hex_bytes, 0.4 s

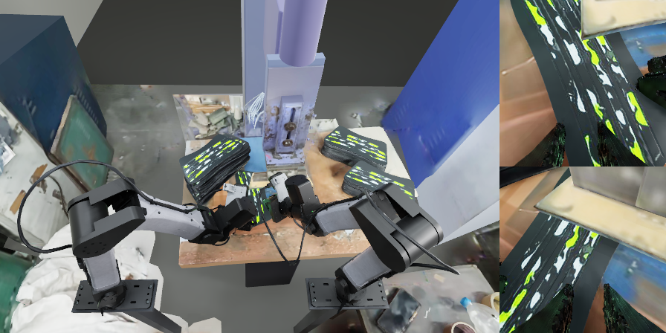R 64 837 449, -53 66 53, 80 17 58, 25. L -14 835 417, 30 70 65, 95 -20 -23, 25. Camera 853, 0 82 57, 100 0 0

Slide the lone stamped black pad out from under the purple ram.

800800800800800800BEB8517E479F8747EA84DBCC
